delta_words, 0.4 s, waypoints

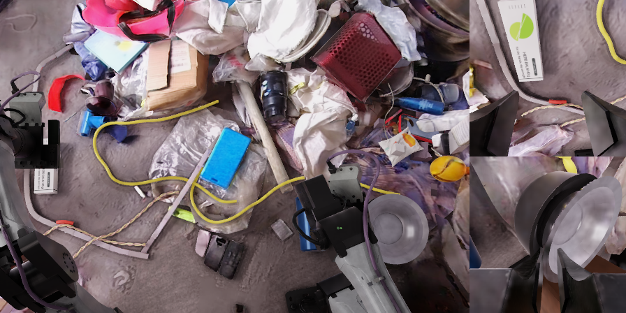R 275 910 123, 59 74 33, 80 -60 -7, 15. L -424 913 270, 1 96 28, 100 -1 -1, 74. Camera 1040, 0 96 30, 100 0 0

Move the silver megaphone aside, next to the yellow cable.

R right 2 down 28 away 4 tipaway 5 cw 1 tipright 1 close 15 L right 0 tipaway 0 open 1
